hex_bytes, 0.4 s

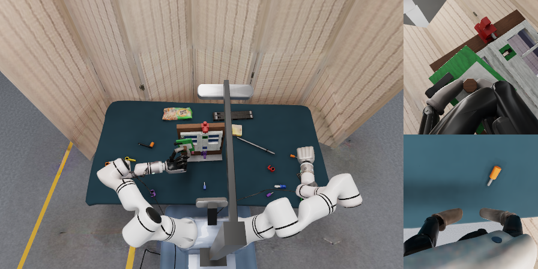R 567 1148 524, 39 91 14, -2 -14 99, 25, tips 14 95 118, 4 121 150, -8 78 94, -25 82 77, -43 76 77. L -78 1012 519, 35 -41 84, 80 59 -5, 16, tips 17 96 114, 44 112 139, 34 75 79, 51 74 70, 61 80 51. Camera 1255, 0 86 51, 100 0 0

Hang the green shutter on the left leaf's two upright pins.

800800800800800800C1980080080080080080080080080080080080080080080087C8748EB7459368BFFFF800800800800800800800800800800800800800800800
